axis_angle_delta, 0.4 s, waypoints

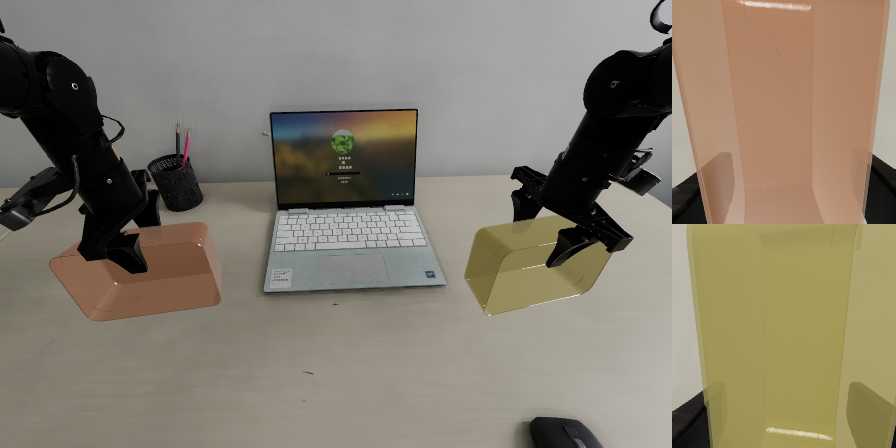R 409 -291 95, 1 0 -100, -97 -24 -1, 63. L 396 282 99, 1 0 -100, 99 16 1, 64. Camera 96 1 392, 77 1 -64, 0 -100 -1

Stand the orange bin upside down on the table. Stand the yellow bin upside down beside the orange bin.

right position: 0.1 0.0 2.0; rotation: 0.00 -1.00 0.00 2.3; gripper: 5.8
left position: 0.1 0.0 2.0; rotation: 0.00 -1.00 0.00 2.7; gripper: 5.8
